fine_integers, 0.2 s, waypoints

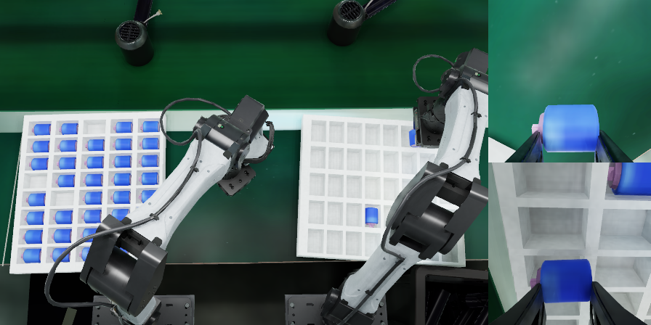R 369 -388 81, 0 1 -100, -100 1 0, 33. L 276 24 102, 0 1 -100, -75 -66 -1, 36. Camera 49 -9 1060, 26 0 -97, -1 -100 0
36892,-38804,8123,-22033,22341,128,3282,27607,2400,10212,-28522,12980,-8,3632

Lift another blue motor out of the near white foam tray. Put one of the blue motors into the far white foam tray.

36952,-34678,10286,-22588,21547,-640,2230,27476,6706,10636,-29222,11316,-347,2442
